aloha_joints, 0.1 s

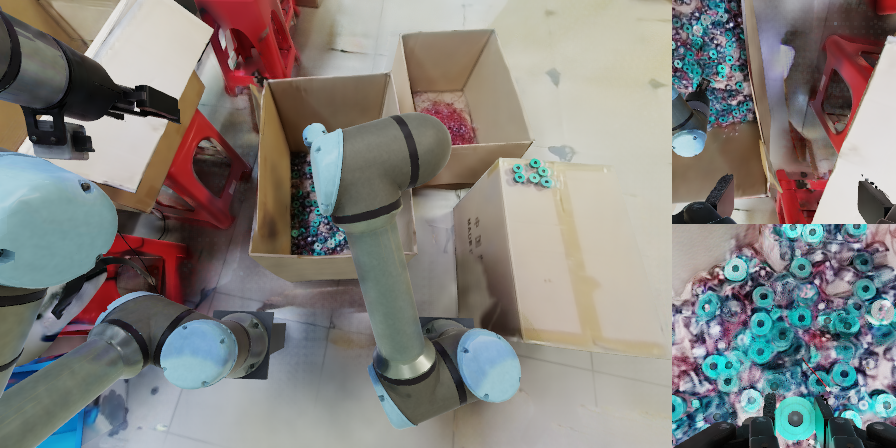R joints 110 -32 90 -141 -99 -37, 564 37 178, -7 -18 -98, -85 53 -3, 29. L joints 72 -126 113 -103 -82 -14, 375 325 796, 45 2 -89, 2 100 3, 87. Camera 68 5 1151, 33 2 -94, 3 -100 -1
[1.260, -2.193, 1.971, -1.803, -1.423, -0.239, 1.00, 1.912, -0.561, 1.572, -2.468, -1.720, -0.651, 0.33]

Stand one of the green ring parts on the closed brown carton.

[1.260, -2.193, 1.971, -1.803, -1.423, -0.239, 1.00, 1.916, -0.724, 1.666, -2.416, -1.780, -0.660, 0.00]
